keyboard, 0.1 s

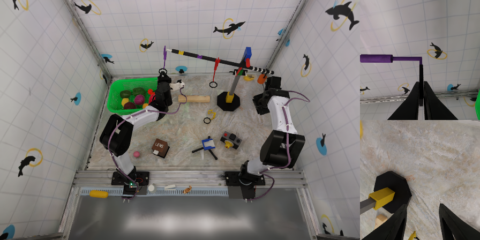R 397 778 521, 11 91 41, 28 36 -89, 36. L -116 654 664, -14 -3 99, -17 99 1, 3. Camera 945, -3 87 50, 100 4 0

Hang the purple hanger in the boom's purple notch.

R> x1 L> x3
